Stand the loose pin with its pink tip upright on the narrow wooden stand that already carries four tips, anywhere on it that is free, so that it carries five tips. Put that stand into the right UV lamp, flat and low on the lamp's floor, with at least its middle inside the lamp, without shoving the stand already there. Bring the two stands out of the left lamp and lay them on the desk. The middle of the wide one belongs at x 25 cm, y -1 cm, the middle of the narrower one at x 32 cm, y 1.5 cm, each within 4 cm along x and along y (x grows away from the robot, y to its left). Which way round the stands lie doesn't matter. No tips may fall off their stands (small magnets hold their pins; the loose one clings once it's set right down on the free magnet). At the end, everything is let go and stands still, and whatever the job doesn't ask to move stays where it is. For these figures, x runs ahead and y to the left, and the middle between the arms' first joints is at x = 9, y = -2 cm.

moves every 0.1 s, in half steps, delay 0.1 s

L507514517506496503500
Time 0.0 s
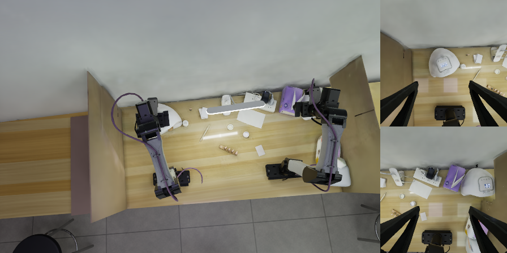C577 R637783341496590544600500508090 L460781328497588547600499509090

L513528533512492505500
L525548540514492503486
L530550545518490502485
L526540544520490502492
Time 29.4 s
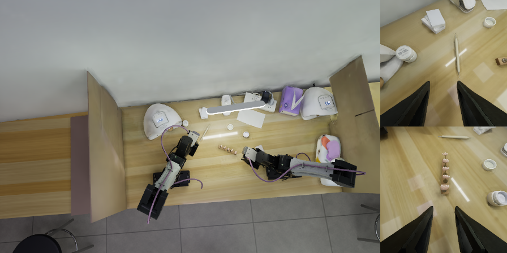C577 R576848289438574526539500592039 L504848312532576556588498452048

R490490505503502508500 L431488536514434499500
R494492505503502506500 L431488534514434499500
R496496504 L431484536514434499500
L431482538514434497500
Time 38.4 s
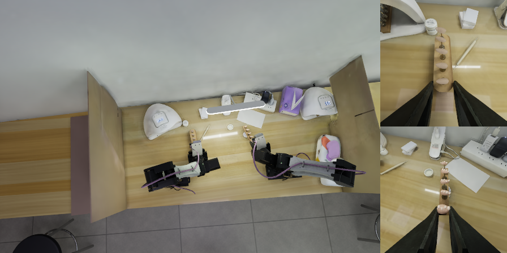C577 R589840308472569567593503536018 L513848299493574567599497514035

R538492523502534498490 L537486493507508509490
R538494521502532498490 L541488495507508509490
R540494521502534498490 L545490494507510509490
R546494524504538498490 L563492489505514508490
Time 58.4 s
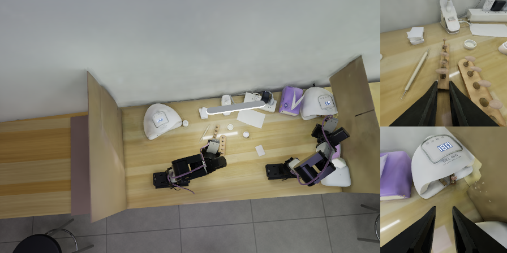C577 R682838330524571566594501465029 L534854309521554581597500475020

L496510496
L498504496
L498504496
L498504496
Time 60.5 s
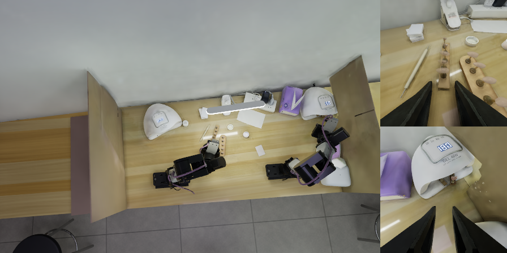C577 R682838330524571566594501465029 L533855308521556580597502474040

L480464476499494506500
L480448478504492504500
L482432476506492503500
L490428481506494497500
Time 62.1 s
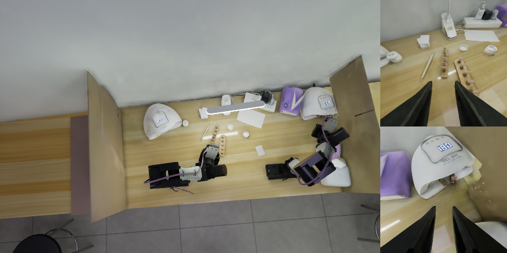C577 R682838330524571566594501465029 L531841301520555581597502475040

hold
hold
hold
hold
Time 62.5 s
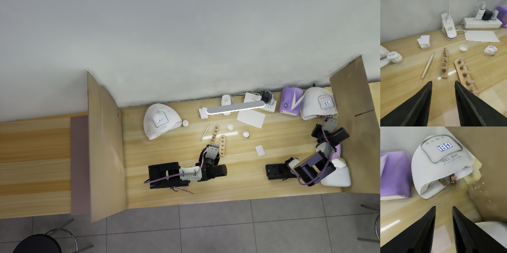C577 R682838330524571566594501465029 L531841301520555581597501475040

hold
hold
hold
hold
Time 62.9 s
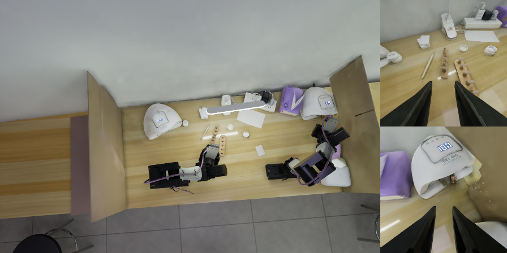C577 R682838330524571566594501465029 L531840301520555581597501475040

hold
hold
hold
hold
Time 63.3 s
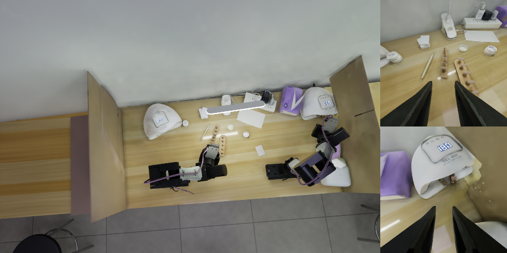C577 R682838330524571566594501465029 L531841301520555581597501475040

done
